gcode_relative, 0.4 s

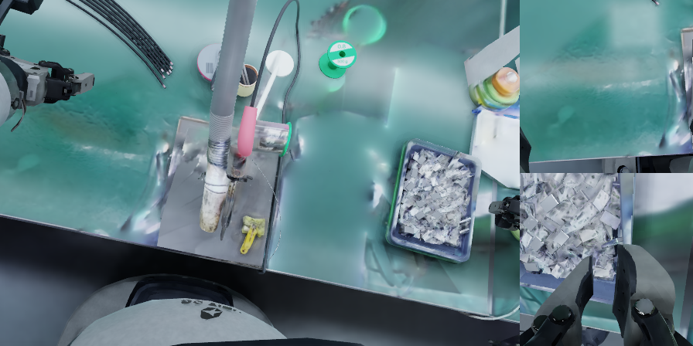R 400 -487 100, 24 26 -93, -9 -95 -29, 13. L 392 275 279, 61 -3 -79, -4 -100 0, 111. Camera 143 33 859, 28 -10 -95, 19 -97 15

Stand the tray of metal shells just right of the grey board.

T1 G91 G1 X-0.2 Y0.9 Z-14.4 A0.9 B0.7 C0.5 S12.3
T2 G91 G1 X0.0 Y0.0 Z0.0 A0.0 B0.0 C0.0 S110.0
